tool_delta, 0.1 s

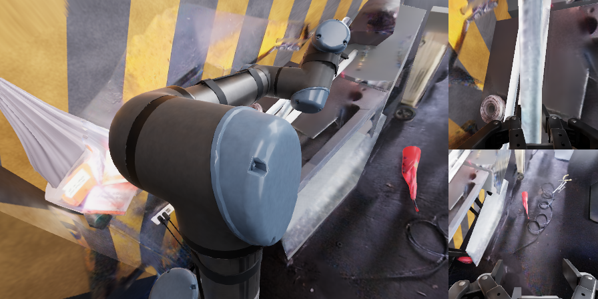R 430 340 102, 25 89 39, 87 -3 -49, 88. L 135 547 664, -10 85 52, 73 42 -53, 31. Camera 736, -19 76 62, 97 24 0

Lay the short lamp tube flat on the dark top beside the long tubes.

R500500500500500500501 L481508515496495502469
